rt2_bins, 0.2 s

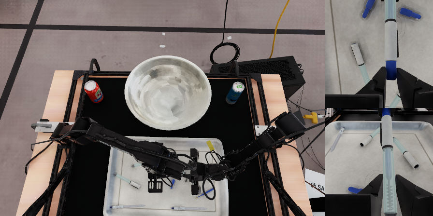R -149 -49 65, 1 93 -36, 100 0 4, 13. L -150 37 115, 1 -5 -100, -100 0 -1, 10. Camera -307 12 1024, 43 1 -90, 2 -100 0

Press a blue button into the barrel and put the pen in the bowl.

0 128 128 128 128 128 128 255 128 128 128 128 128 128 255
